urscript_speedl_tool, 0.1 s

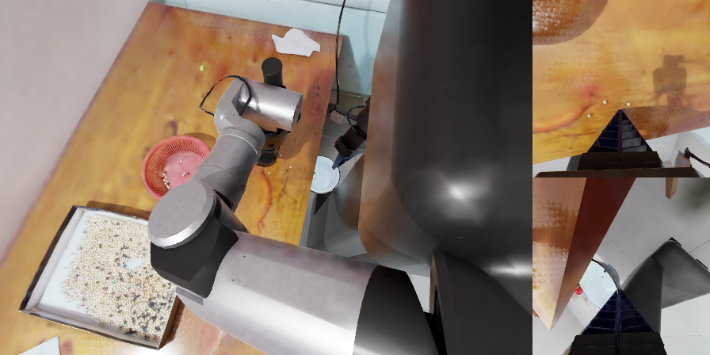R 201 742 306, -43 87 -24, 77 49 42, 3. L 19 674 317, 4 99 15, 28 -15 95, 2. Camera 689, 0 94 34, 100 0 0

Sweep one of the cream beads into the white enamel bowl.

speedl(in_tool([0.000, 0.000, 0.000, 0.00, 0.00, 0.00]), a=5) # right
rq_move(255) # right
speedl(in_tool([-0.048, 0.001, -0.002, 0.00, 0.00, 0.00]), a=5) # left
rq_move(250) # left
